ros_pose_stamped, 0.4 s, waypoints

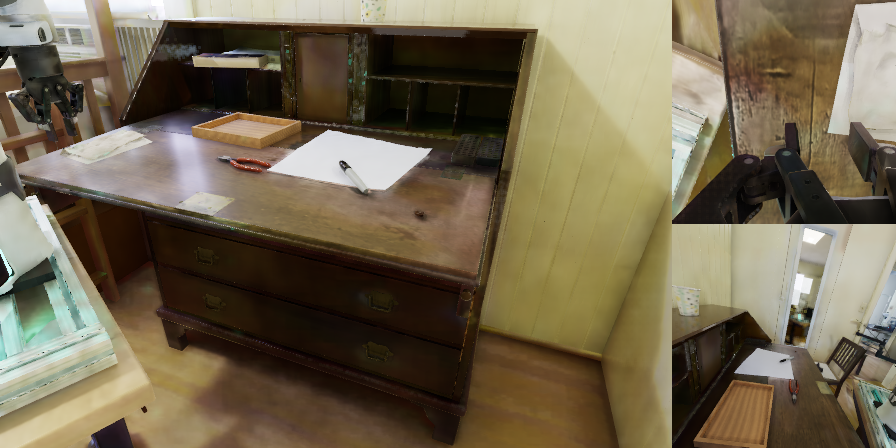R 162 332 60, 1 -2 -100, 90 43 0, 35. Camera 42 -672 302, 58 67 -47, 76 -65 1
pose: {position: {x: 0.1616, y: 0.3317, z: 0.0604}, orientation: {x: 0.532, y: 0.846, z: -0.005, w: 0.010}}
gripper: {position: 0.0348}

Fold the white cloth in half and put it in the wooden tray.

pose: {position: {x: 0.1569, y: 0.3496, z: 0.0481}, orientation: {x: 0.543, y: 0.840, z: 0.001, w: 0.001}}
gripper: {position: 0.0347}
